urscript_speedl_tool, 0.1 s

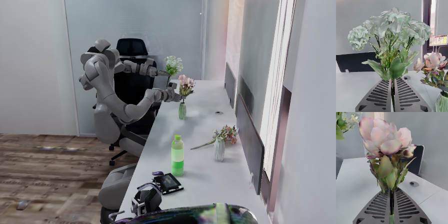R 120 646 2087, 58 29 76, 80 -1 -61, 6. L 16 520 2282, 98 21 7, 4 13 -99, 5. Camera 809, 0 34 94, 100 0 0

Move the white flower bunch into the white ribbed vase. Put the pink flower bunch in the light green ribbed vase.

speedl(in_tool([-0.041, 0.000, 0.016, 0.00, 0.00, 0.00]), a=5) # right
rq_move(255) # right
speedl(in_tool([0.000, 0.000, 0.000, 0.00, 0.00, 0.00]), a=5) # left
rq_move(255) # left
